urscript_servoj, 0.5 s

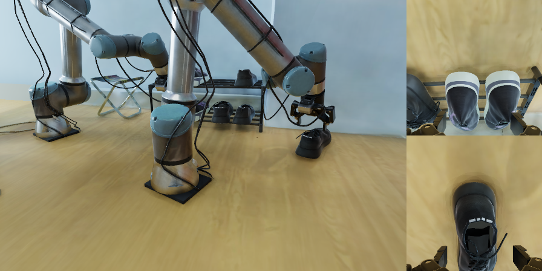R joints 34 -83 127 -151 -70 -49, 465 -677 109, 44 -3 -90, 7 100 0, 87. L joints 7 -76 104 -109 -51 -104, 361 -94 179, 61 20 -77, -30 95 1, 87. Camera -482 -831 426, 76 53 -38, 57 -82 -1
servoj([0.5908, -1.4458, 2.2178, -2.6310, -1.2215, -0.8637]) # right
rq_move(1) # right
servoj([0.1177, -1.3217, 1.8096, -1.9026, -0.8841, -1.8094]) # left
rq_move(1) # left

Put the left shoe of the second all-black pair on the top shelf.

servoj([0.6270, -1.3314, 2.1993, -2.7347, -1.2291, -0.8258]) # right
rq_move(0) # left
